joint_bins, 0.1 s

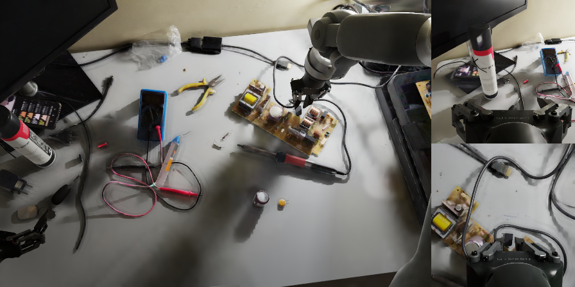R joints -144 -67 51 73 158 -38 10, 517 -268 19, -3 6 -100, 0 -100 -7, 19. L joints 129 -70 -74 -136 -27 30 30, 302 351 173, 79 -19 -59, -27 -96 -4, 102. Camera 88 -4 999, 34 -4 -94, -12 -99 0

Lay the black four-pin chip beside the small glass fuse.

127 128 128 127 127 128 128 50 128 128 128 128 128 128 128 255
